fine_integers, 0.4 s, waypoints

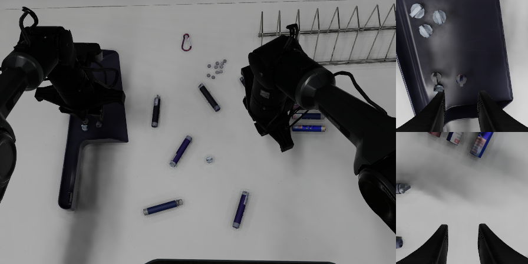R 379 -65 66, 5 4 -100, -91 -41 -6, 27. L 405 267 54, -3 -2 -100, -7 -100 2, 29. Camera 0 -18 863, 41 8 -91, 3 -100 -8
37899,-6529,6649,-25913,16717,-266,2660,40543,26670,5405,31221,-1085,-458,2928

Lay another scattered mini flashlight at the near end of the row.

35492,6459,6954,-28851,8365,-591,2742,40532,27109,5916,31392,-1182,-410,3038
